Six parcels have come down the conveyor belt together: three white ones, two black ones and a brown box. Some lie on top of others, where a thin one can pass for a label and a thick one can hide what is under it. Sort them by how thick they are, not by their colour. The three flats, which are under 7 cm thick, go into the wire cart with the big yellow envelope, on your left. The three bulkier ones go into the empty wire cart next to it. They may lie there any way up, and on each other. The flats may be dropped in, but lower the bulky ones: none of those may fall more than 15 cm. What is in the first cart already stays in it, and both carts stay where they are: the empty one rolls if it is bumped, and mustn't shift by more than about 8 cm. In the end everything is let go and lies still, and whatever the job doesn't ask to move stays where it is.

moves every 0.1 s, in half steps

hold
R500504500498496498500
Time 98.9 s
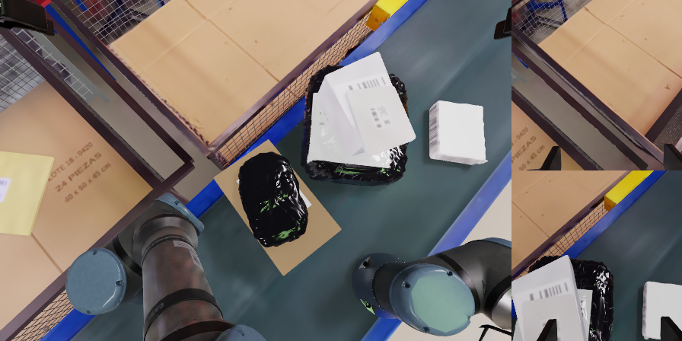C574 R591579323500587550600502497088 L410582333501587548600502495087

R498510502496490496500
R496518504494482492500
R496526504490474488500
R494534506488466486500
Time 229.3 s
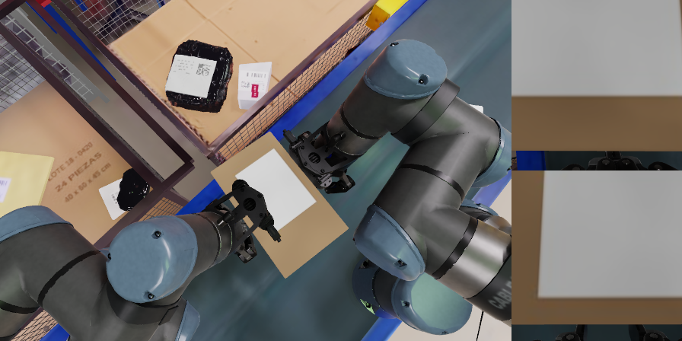C574 R524643287478596483441501581040 L490642262522596517559500419000

R492492498 L506488506
R492492498 L506490506
R492492498 L506490506
R492492498 L506490506
R492492496 L506490506
R492494496 L506490506
R492494496 L506490506
R492494496 L506490506
R492494496 L506490506
R492494496 L506490506
R490494506500502502500 L500490516502502498500
R486494514500504502500 L496490528502504498500
R484494524500506502500 L492490538502506498500
R482492530500508502500 L488490546502508498500
R480492534500508504500 L488490550502508498500
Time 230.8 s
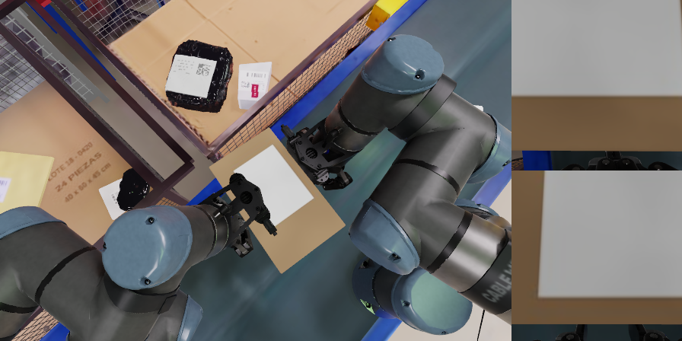C574 R523642289477596483443501582040 L488642265523596516557500418000

R480492534500508504500 L488490552502510498500
R480492536500508504500 L486490552502510498500
R480494536498508504500 L486490552502510498500
R482494528498508504500 L490490542502506498500
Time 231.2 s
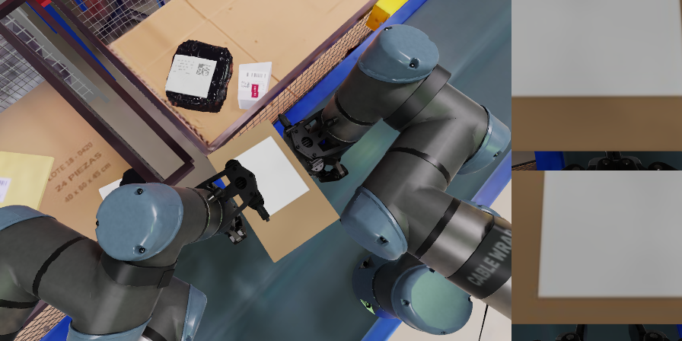C574 R522642293476596484446500584040 L486642271523596515554500416000

R482494528498508504500 L490492542502506496500
R482494528498508504500 L490492542502506496500
R480494530500508504500 L488492544500508498500
R480492532500508504500 L488492548500508498500
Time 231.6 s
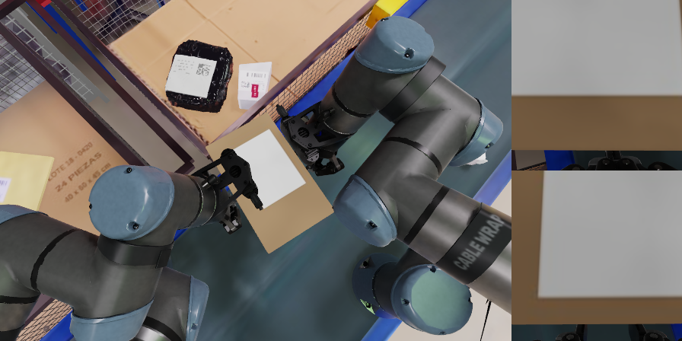C574 R520642297475596485449501586040 L484642275524596515552500415000

R480492534500508504500 L486492550500508498500
R480492536500508504500 L486492550502508498500
R478492536500508502500 L486492550502508498500
R478494536498508502500 L486492550502510498500
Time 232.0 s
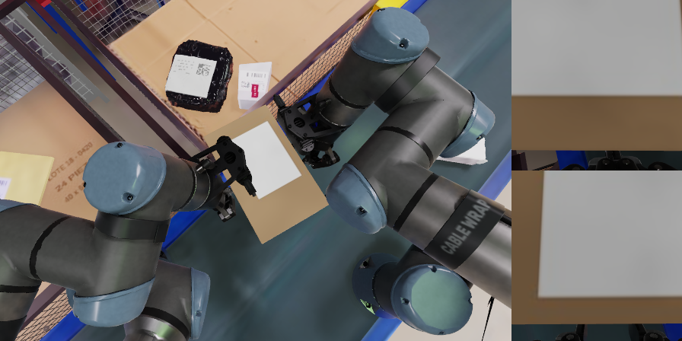C574 R519642300475596485451500587040 L482642280524596514549500413000

R482494528498506502500 L490494542502508498500
R482494528500506504500 L490494542502508498500
R482494530500506504500 L490494542502508498500
R480494532500506504500 L490494546502508498500
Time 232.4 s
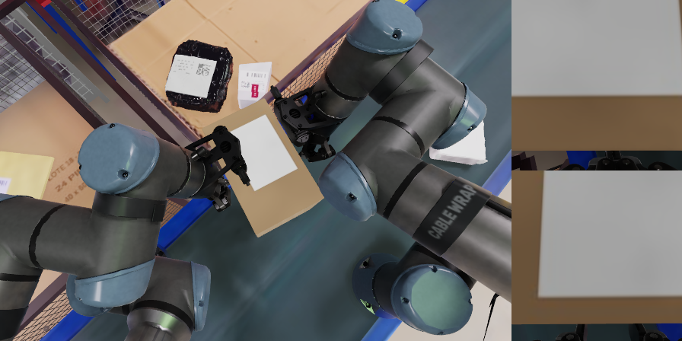C574 R517642305474596486454501589040 L480642285524596513546500411000

R480492534500508504500 L488492550502508498500
R478492534500508504500 L488492550502508496500
R478492536500508504500 L486492552502508496500
R478492536498508504500 L486492552502508496500
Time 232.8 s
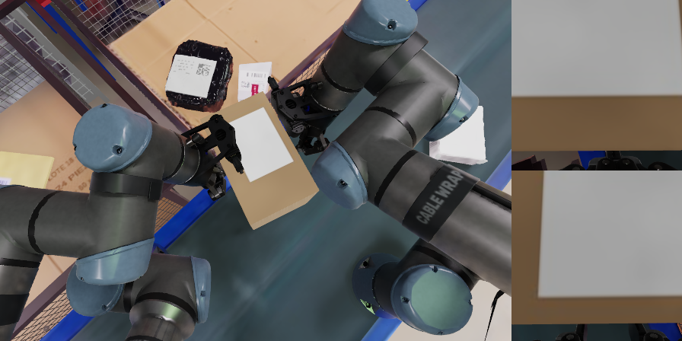C574 R516642309473595487457500590040 L478642291525596512543500410000

R478494536498508504500 L486492552502508498500
R482494528498506504500 L490494544502508498500
R482494528500506504500 L490494544502508498500
R480494530500506504500 L490494544500508498500
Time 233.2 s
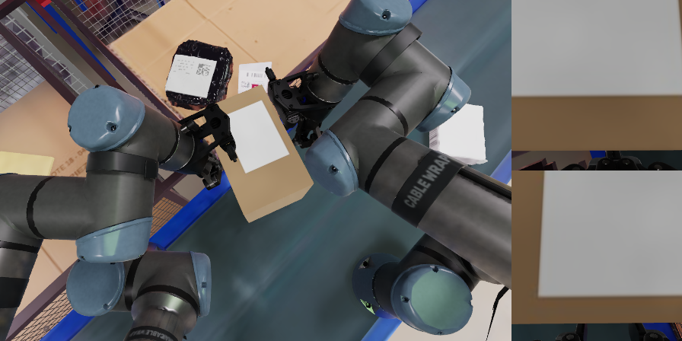C574 R514642312472595487460501591040 L476642296526596511540500409000

R480492532500508504500 L490494546500508498500
R478492534500508504500 L488492550502508498500
R478492536500508502500 L488494550502508498500
R478492536500508502500 L488494552502508498500
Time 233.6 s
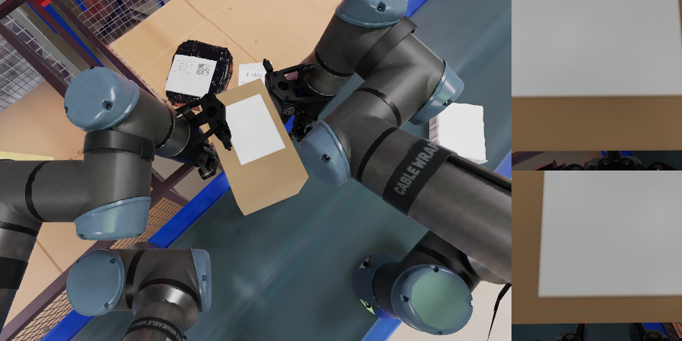C574 R513642316472595488463501593040 L474642301526596510538500407000

R478492536500508502500 L488494552502508498500
R478494536500508504500 L488494552502508498500
R480494530500506504500 L490492544502508496500
R480494530500506504500 L490492544502508496500
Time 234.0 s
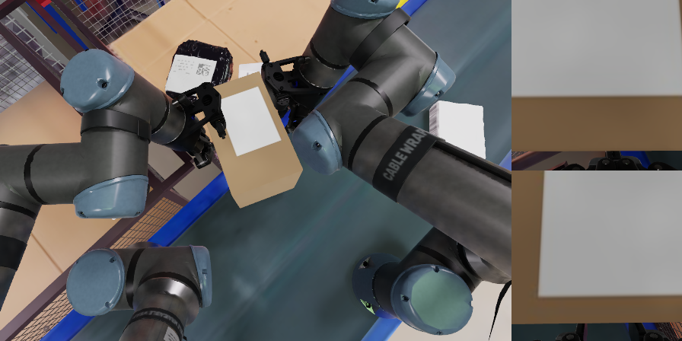C574 R511642320471595489465501594040 L472642305526596509535500406000

R480492530500508504500 L490492544502508496500
R478492532500508504500 L490494546502508498500
R478492534500508504500 L490494550502508498500
R478492536500508504500 L488494550502508498500
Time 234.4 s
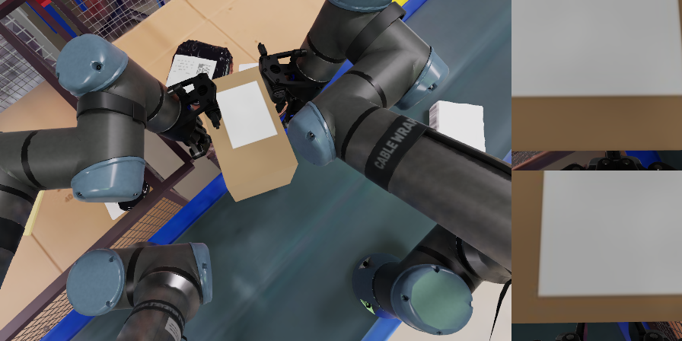C574 R510642323471595490468501595040 L470642310527596509532500405000

R476492536500508504500 L488494552502508498500
R476492536500508504500 L488494552502508498500
R476492536500508504500 L488494552500510498500
R480492530500506504500 L492494544500508498500
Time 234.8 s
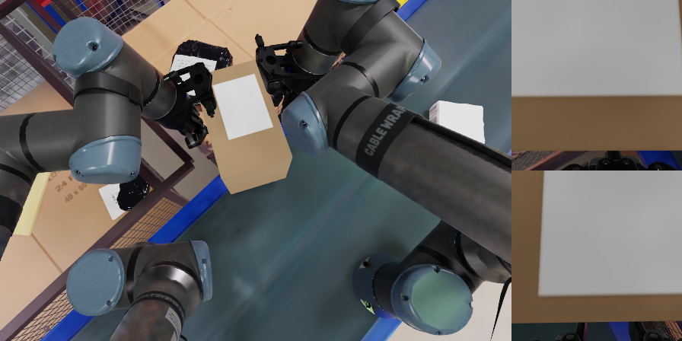C574 R508642328470595491472501596040 L468642316527596508528500404000

R478492530500506504500 L492494544500508496500
R478492530500506504500 L492496544502508496500
R478492532500508504500 L492496546502508496500
R476492534500508504500 L490496548502508498500
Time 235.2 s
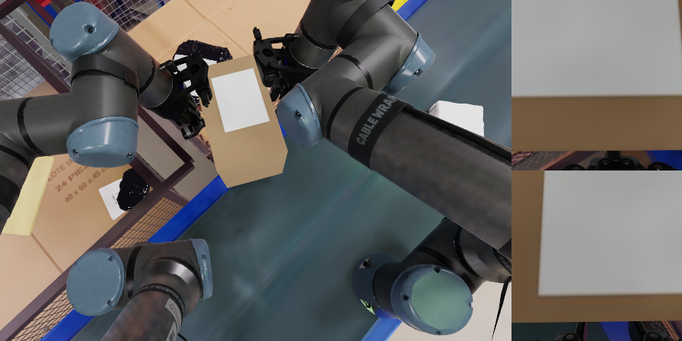C574 R507642332470595491475501597040 L466642321527596507525500403000

R476492534500508504500 L490494550502508498500
R476492536500508504500 L490494550502508498500
R476492536500508504500 L488494552502508498500
R476492536500508504500 L488494552502510498500
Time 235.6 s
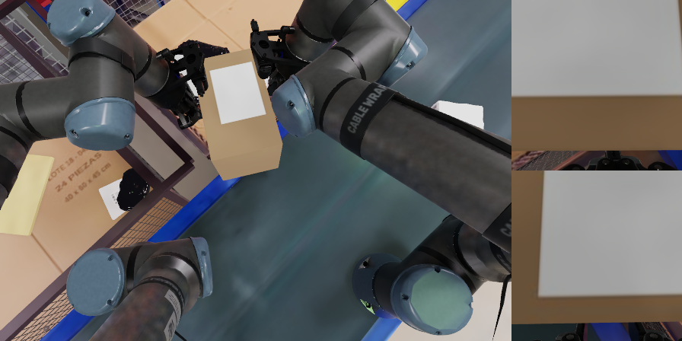C574 R505642336469595492478501598040 L464642326527596506522500403000

R478492530500506504500 L492496542502508498500
R478492530500506504500 L492496542500508498500
R478492530500506504500 L492496542500508498500
R476492532500506504500 L490496546500508498500
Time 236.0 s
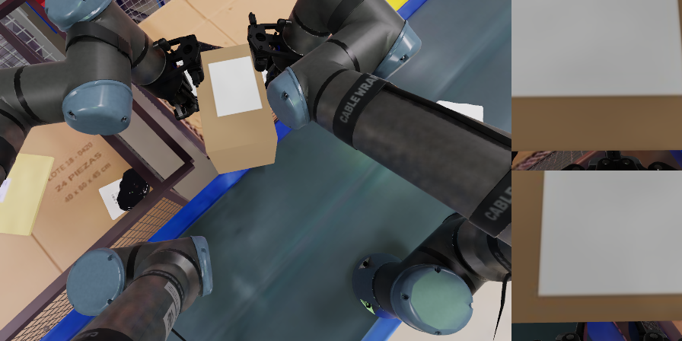C574 R503642339468595493481501598040 L463642331527596505519500402000

R474490534500508504500 L490496548500508498500
R474490536502508504500 L490496550502508498500
R474490536502508504500 L488496550502508496500
R474490538502508504500 L488496550502508496500
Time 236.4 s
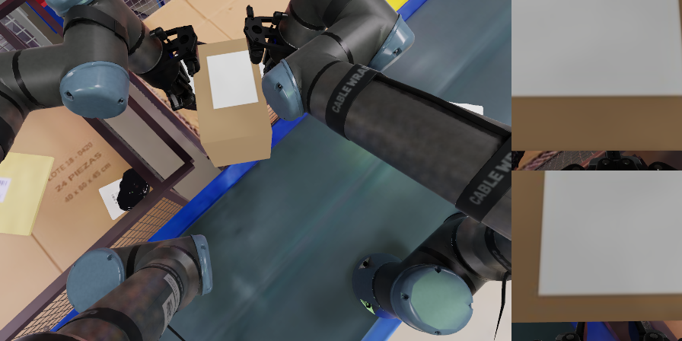C574 R502642343468595494485501599040 L460642337527596504516500401000

R474492538502508504500 L490496550502508496500
R478492530500506504500 L494496542500508496500
R478492530500506504500 L494496542500508498500
R476492530500506504500 L494496542500508498500
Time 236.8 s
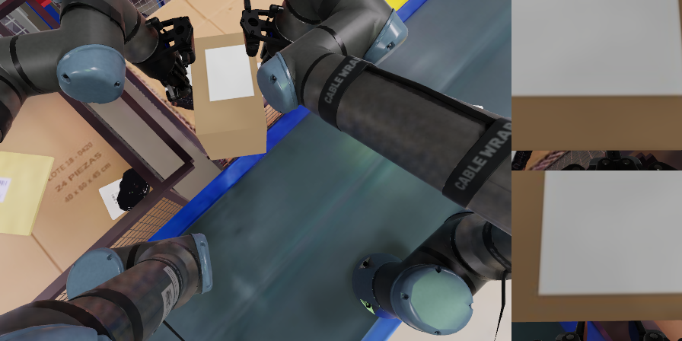C574 R500642347467594495488501599040 L459642342528596503513500401000

R476492532500506504500 L492496544500508498500
R474492536500508504500 L490496546500508498500
R474492536502508504500 L490496548500508498500
R474490536502508504500 L490498550500508498500
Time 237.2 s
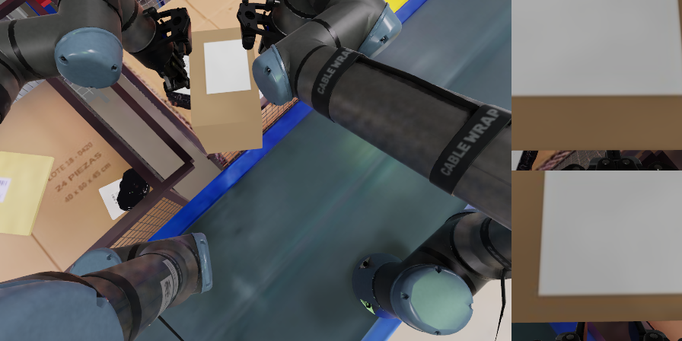C574 R498642351467594496491501600040 L457642347528596502510500400000

R472490538502508504500 L490498550502510498500
R472490538502508504500 L490498550502510498500
R476490532500506504500 L492498540502508498500
R476492530500506504500 L492498540500508498500
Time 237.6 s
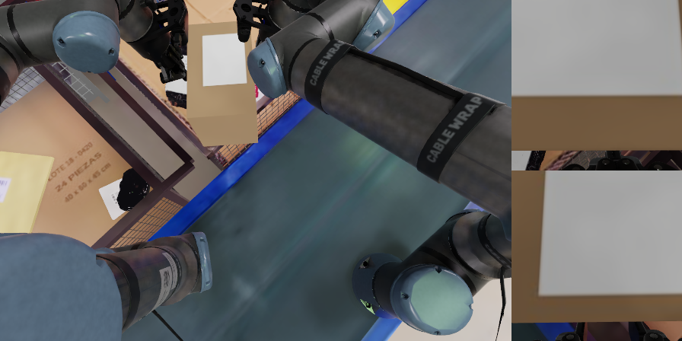C574 R497642354466594497494501600040 L455642352528596502507500400000

R476492532500506504500 L494496540500508498500
R474492532502506504500 L494496544500508498500
R474490534502508504500 L492496546500508498500
R472490536502508504500 L492498548500508498500
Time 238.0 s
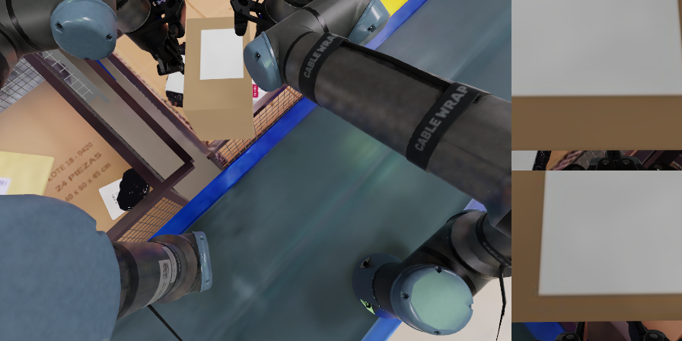C574 R495642358466594498497501600040 L454642356528596501504500400000

R472490538502508504500 L492498548500508496500
R472490538502508504500 L490498548500508496500
R472490538502508504500 L490498550500510498500
R476490532502506504500 L494498540500508498500
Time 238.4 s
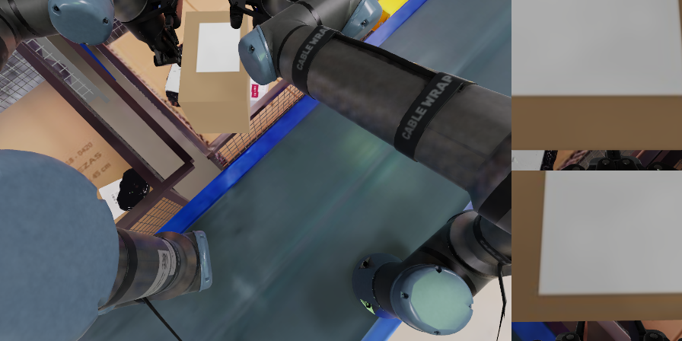C574 R493642362466594500501501600040 L452642362528596500500500400000

R476492532500506504500 L496498540500508498500
R476492532500506504500 L494500540500508498500
R474492534500506504500 L494500542500508498500
R472492536502506504500 L492500544500508498500
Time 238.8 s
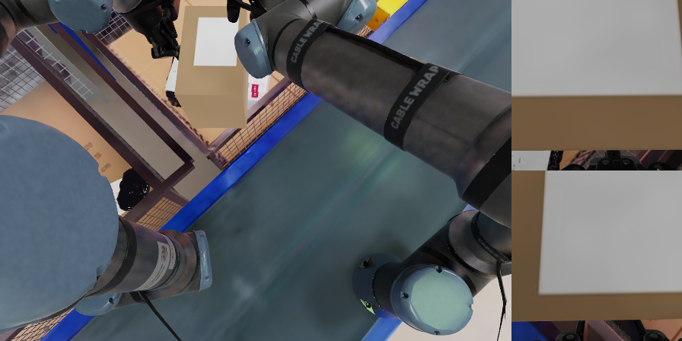C574 R491643366465594501504501600040 L450642367528596499497500400000

R470492536502506504500 L492500546500508498500
R470492536502506504500 L492502548500508498500
R470492538502508504500 L492502548500508496500
R470492538502508504500 L492502548500508496500
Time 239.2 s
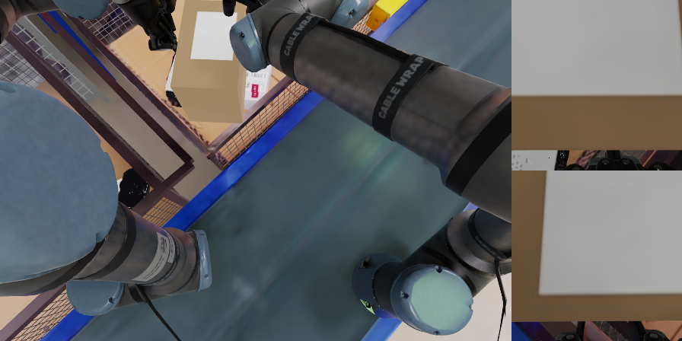C574 R489643370465594502507501600040 L448642373528596498494500400000

R474492532502506504500 L494500538500506496500
R476496532502506502500 L496504538500506498500
R476500532 L496506538500506498500
R474502534502504502500 L494510540500506498500
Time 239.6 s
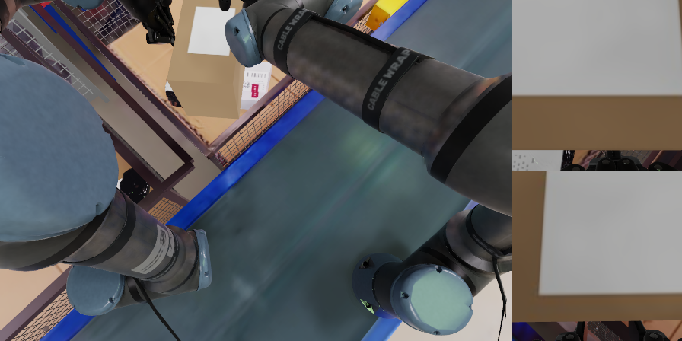C574 R487643373465594503510501600040 L446643378528596497491500400000

R472504536502504504500 L494512542500506498500
R472506538502506504500 L492514544500506498500
R470506540502506504500 L492514544500506498500
R470506540500506504500 L492514546500506498500
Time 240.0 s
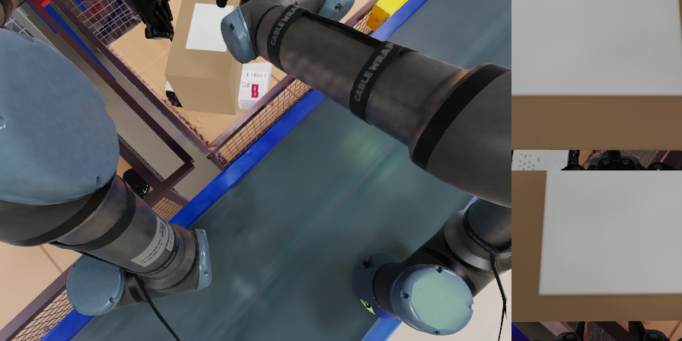C574 R485645377465594504512501599040 L445644383528596497489500401000

R470506540500506504500 L492516546500508498500
R474504532 L494512536500506498500
R474506532 L496516534500506498500
R474510530 L496520532
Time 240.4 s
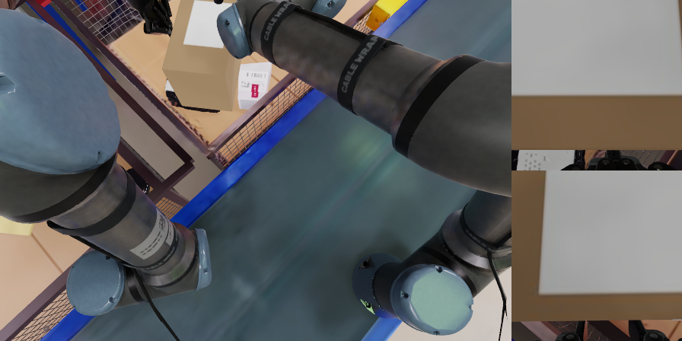C574 R484647381465594504514501599040 L443646387528596496487500401000

R474514532 L494524532
R472518534 L494528534
R470520534502502504500 L494530536
R470520536 L494530536500502496500
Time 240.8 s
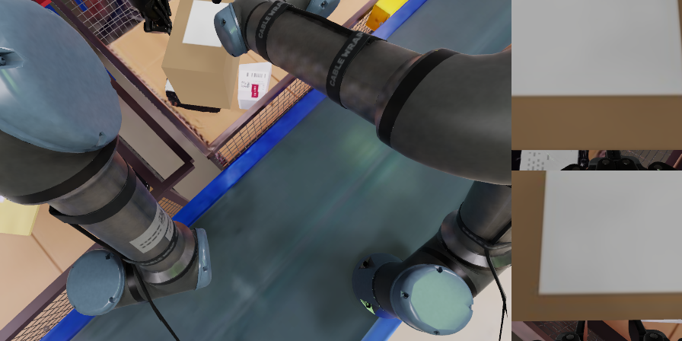C574 R482650385465593504515501599040 L441649391527596496486500401000

R470520536 L494530536
R472520536 L494530536500504496500
R474514530 L496526530
R476516528 L498528528
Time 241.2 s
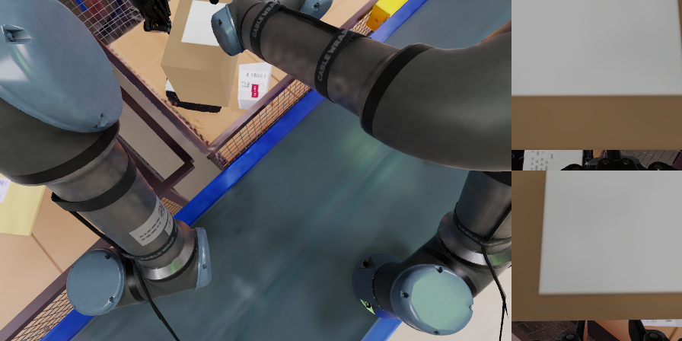C574 R480654389465593505516501599040 L439653395528596496485500401000

R476520528 L498530528
R476524528 L496532528
R474526530 L496534530
R474528530 L496536530
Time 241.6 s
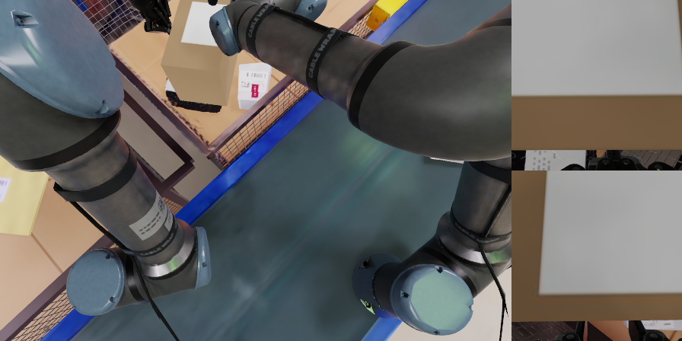C574 R479657391465593505516501599040 L438656398528596495484500401000

R474528532 L496538530
R474528532 L496538530
R474528532 L496538530
R476522526 L498530524
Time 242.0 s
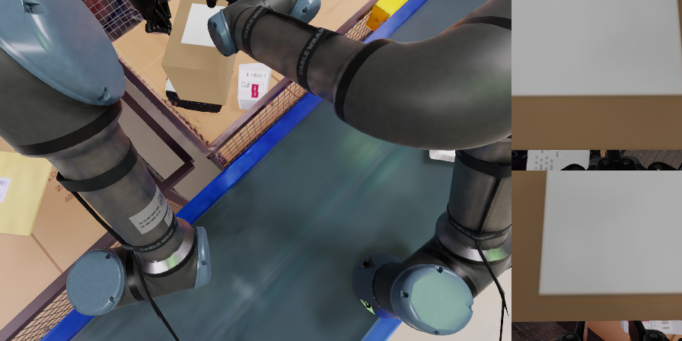C574 R477662395465593505516501599040 L436661402528596496484500401000

R476522526 L498532524
R476522526 L498532524
R476524528 L498534526
R474526528 L498536526
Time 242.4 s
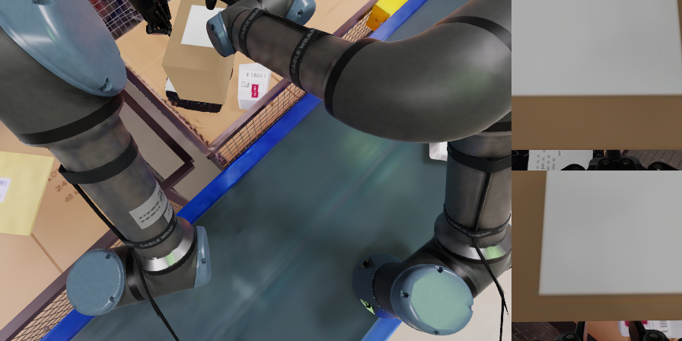C574 R475666398465593505516501599040 L435665405528596496484500401000

R474526530 L496538528
R474528530 L496538528
R474528530 L496538528
R474528530 L496538528
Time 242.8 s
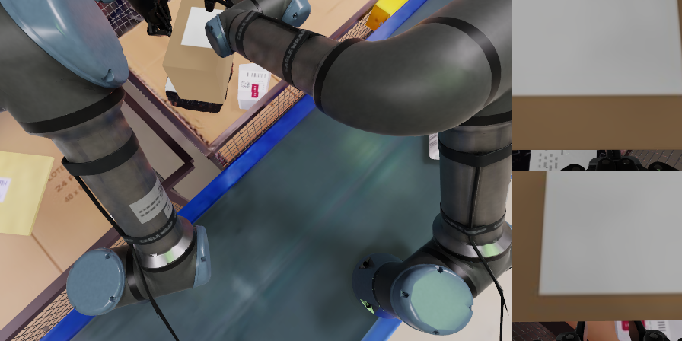C574 R474671401465593505516501599040 L433670408528596496484500401000

R476522526 L498532524
R476522526 L498532524
R476522526 L498532524
R474524528 L498534526
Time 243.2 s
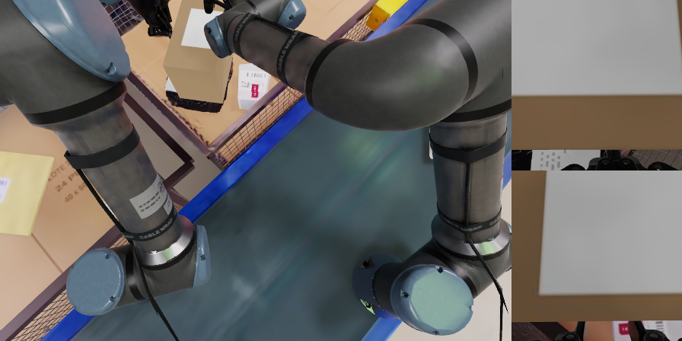C574 R473674404465593505516501599040 L432673411528596496484500401000

R474526528 L496538528
R472526530 L496538528
R472526530 L496540528
R472528530 L496540528
